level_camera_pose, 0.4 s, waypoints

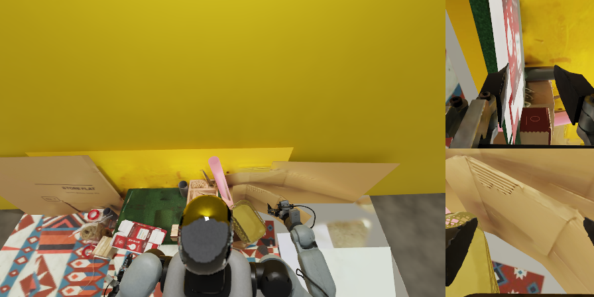R 309 1149 504, -18 57 80, 98 0 22, 92. L -516 1286 242, 13 6 99, 10 -99 5, 40. Camera 1322, 0 79 62, 100 0 0
R577787376482557580598500522092 L371821311513506599510401505040

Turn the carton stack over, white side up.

L371829310510500600499400500040
